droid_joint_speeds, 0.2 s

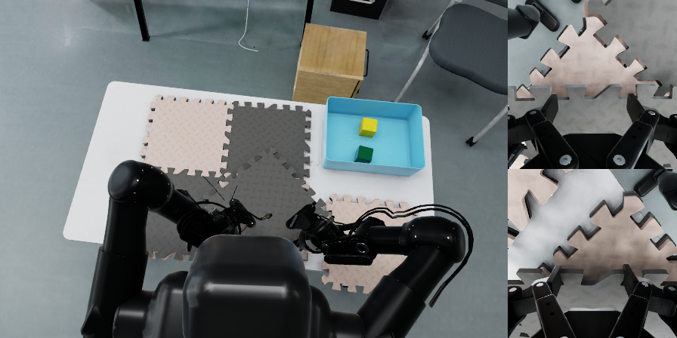R joints 82 -36 -26 116 -65 24 -34, 263 -149 67, 18 18 -97, -72 70 0, 72. L joints -113 0 41 -111 25 -6 27, 244 56 88, 13 -13 -98, 70 71 0, 84. Camera 31 -15 1219, 36 2 -93, 11 -99 2

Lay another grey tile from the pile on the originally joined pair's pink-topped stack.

[0.00, 0.00, 0.00, 0.00, 0.00, 0.00, 0.00, 0.32, 0.16, -0.07, 0.07, 0.06, 0.10, 0.11, 0.01, 0.04]
